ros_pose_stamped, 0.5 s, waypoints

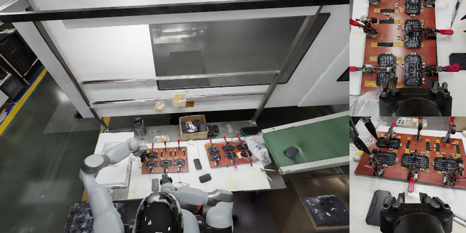R 396 29 326, 57 7 -82, 12 -99 0, 35. L 547 174 327, 0 -28 -96, -100 1 0, 72. Camera -60 -54 1649, 64 -2 -77, -6 -100 -3
right_pose: {position: {x: 0.3962, y: 0.0290, z: 0.3258}, orientation: {x: -0.951, y: -0.056, z: -0.302, w: 0.019}}
right_gripper: {position: 0.0351}
left_pose: {position: {x: 0.5473, y: 0.1744, z: 0.3266}, orientation: {x: 0.696, y: -0.705, z: 0.099, w: 0.099}}
left_gripper: {position: 0.0715}

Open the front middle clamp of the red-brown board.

right_pose: {position: {x: 0.3975, y: 0.0289, z: 0.3186}, orientation: {x: -0.952, y: -0.055, z: -0.301, w: 0.014}}
right_gripper: {position: 0.0362}
left_pose: {position: {x: 0.5482, y: 0.1785, z: 0.3289}, orientation: {x: 0.697, y: -0.704, z: 0.100, w: 0.098}}
left_gripper: {position: 0.0724}
